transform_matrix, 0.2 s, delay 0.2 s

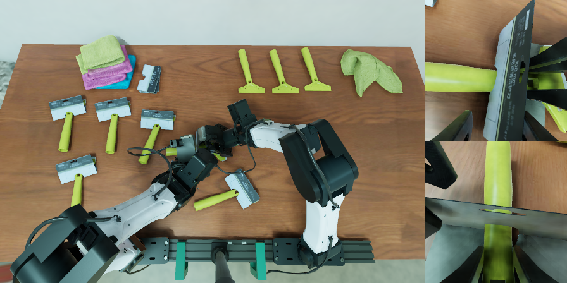R 320 55 18, -11 80 -59, 99 12 -1, 23. L 276 84 56, 65 -7 -76, 14 -97 20, 35. Camera 64 34 794, 34 -1 -94, 0 -100 1
right matrix: -0.061 0.993 -0.106 0.320 0.587 0.121 0.800 0.055 0.807 -0.014 -0.590 0.018; gripper: 0.023
left matrix: 0.751 0.141 0.645 0.276 0.238 -0.969 -0.066 0.084 0.616 0.203 -0.761 0.056; gripper: 0.035

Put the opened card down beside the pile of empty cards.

right gripper: 0.000
left matrix: 0.755 0.126 0.644 0.280 0.231 -0.969 -0.082 0.082 0.614 0.211 -0.761 0.058; gripper: 0.000
